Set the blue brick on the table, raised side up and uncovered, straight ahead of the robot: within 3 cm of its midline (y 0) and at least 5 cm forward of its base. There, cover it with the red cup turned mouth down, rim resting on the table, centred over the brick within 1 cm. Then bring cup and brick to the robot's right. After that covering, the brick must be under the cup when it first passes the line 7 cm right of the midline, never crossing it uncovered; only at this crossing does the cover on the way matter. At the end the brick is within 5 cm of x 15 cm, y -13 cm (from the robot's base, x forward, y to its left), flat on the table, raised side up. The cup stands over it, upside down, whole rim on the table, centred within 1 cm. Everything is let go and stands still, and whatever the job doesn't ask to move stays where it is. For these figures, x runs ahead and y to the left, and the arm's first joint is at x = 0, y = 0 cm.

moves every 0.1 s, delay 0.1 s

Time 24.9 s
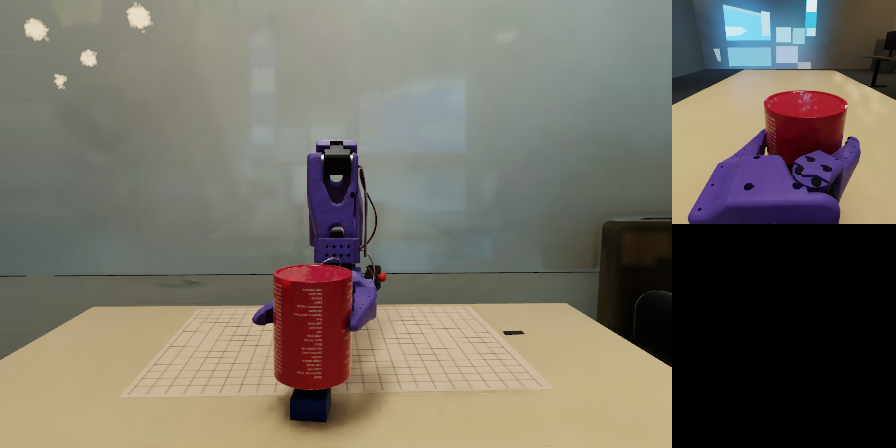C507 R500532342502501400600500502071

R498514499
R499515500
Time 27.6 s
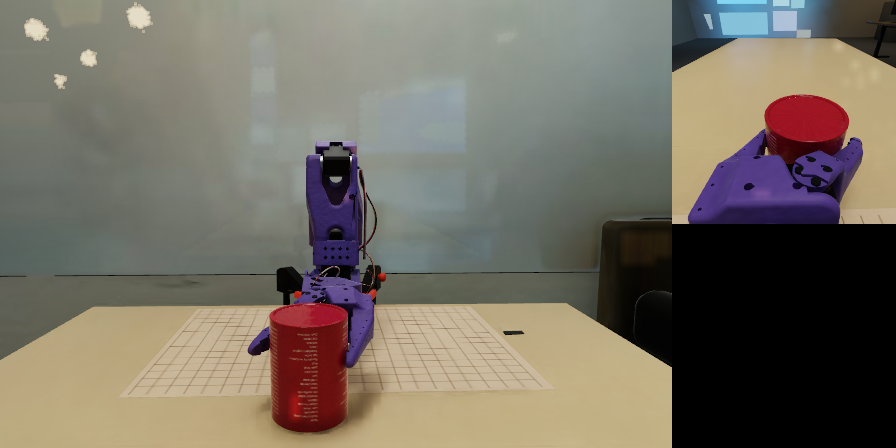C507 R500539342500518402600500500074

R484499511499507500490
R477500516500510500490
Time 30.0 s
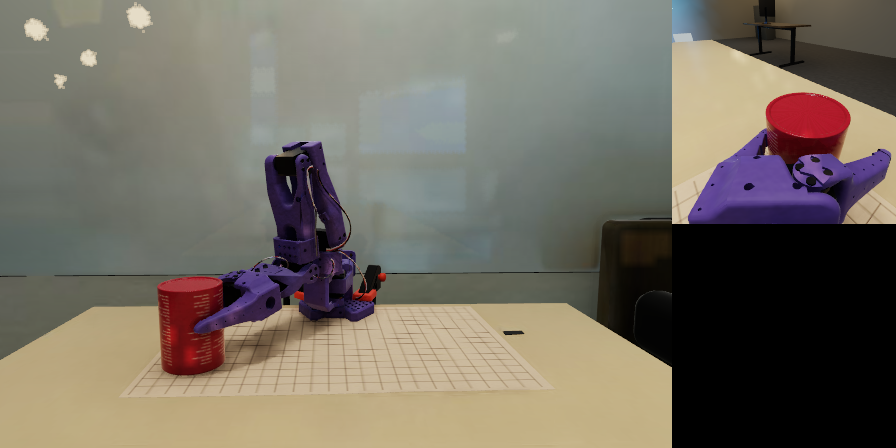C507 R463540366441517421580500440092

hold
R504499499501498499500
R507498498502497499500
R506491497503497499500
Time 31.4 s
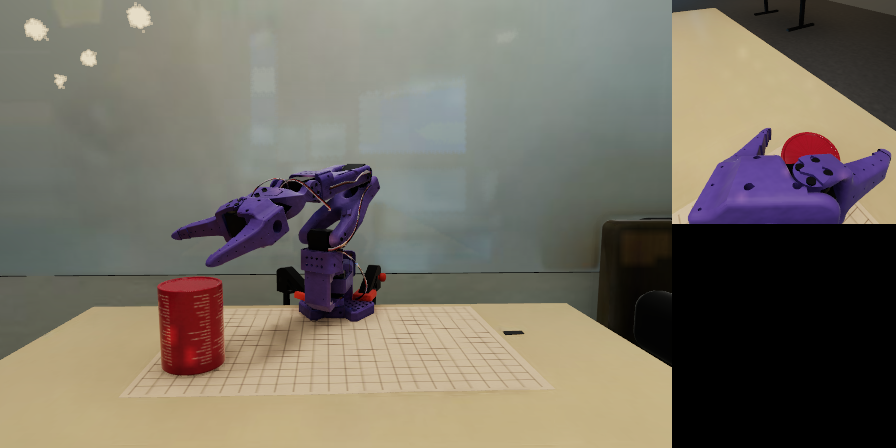C507 R467523366449541424583500444092

R499498501
hold
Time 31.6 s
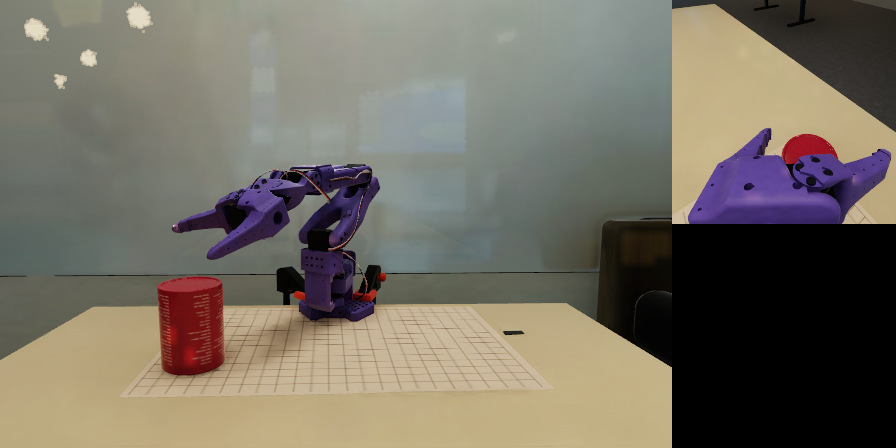C507 R467521366449542425583500444092

hold
hold
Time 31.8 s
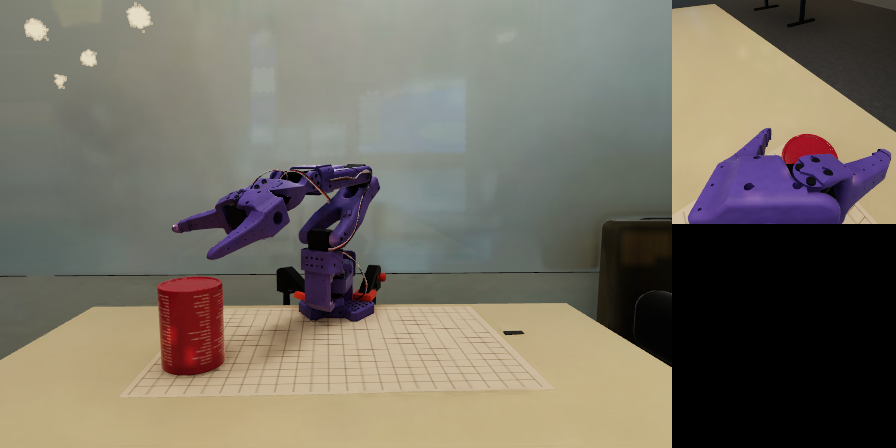C507 R467521366449542425583500444092

hold
hold
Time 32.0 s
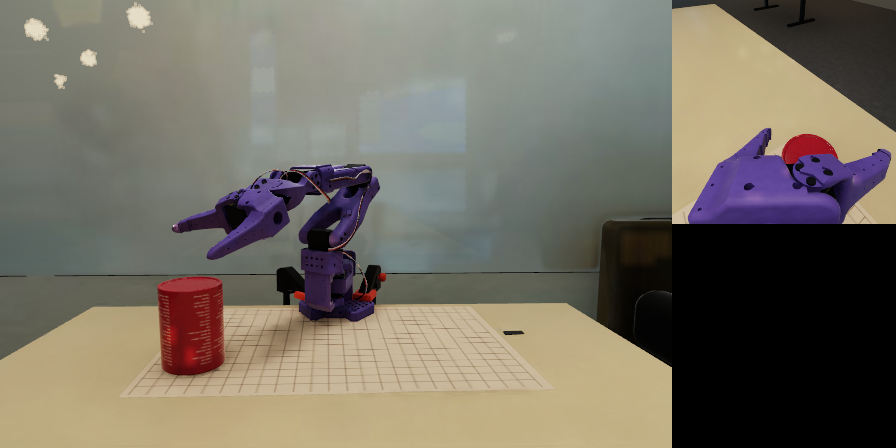C507 R467521366449542425583500444092

hold
hold
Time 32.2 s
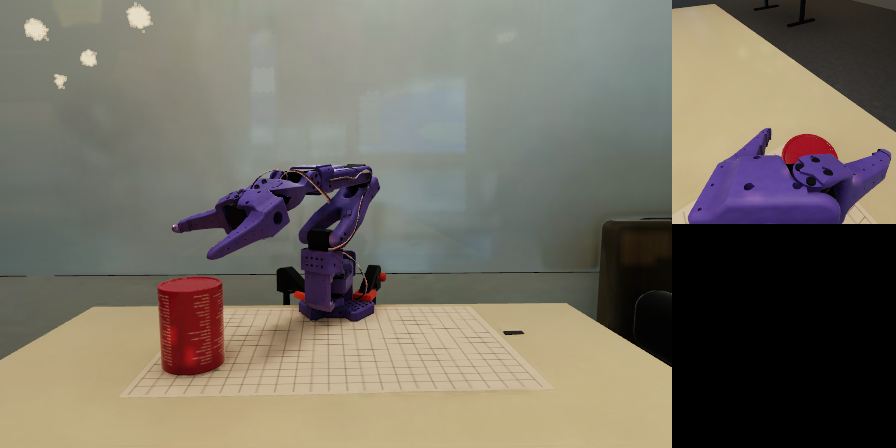C507 R467521366449542425583500444092

hold
hold
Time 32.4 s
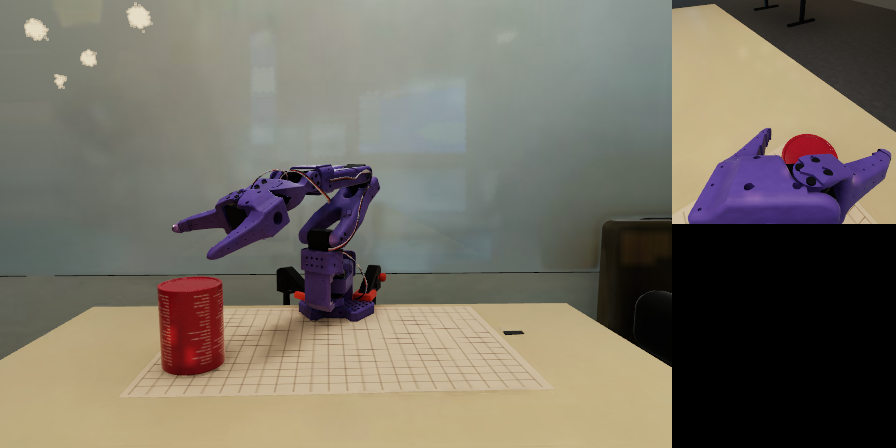C507 R467521366449542425583500444092

hold
hold
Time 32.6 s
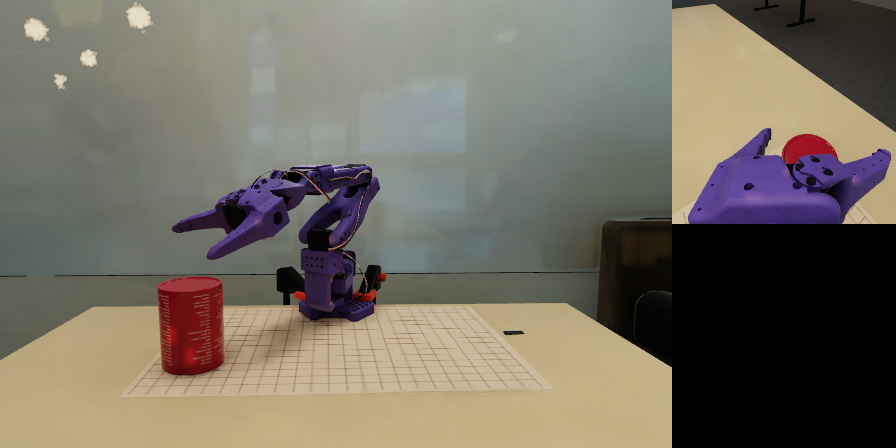C507 R467521366449542425583500444092

hold
hold
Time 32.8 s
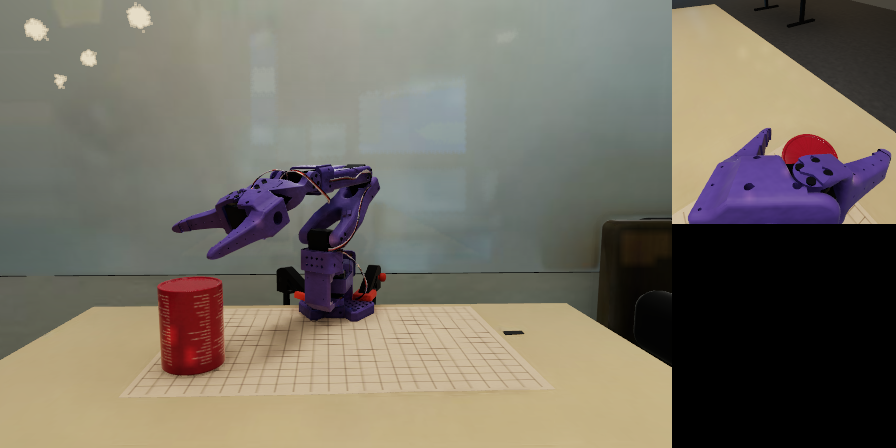C507 R467521366449542425583500444092

done
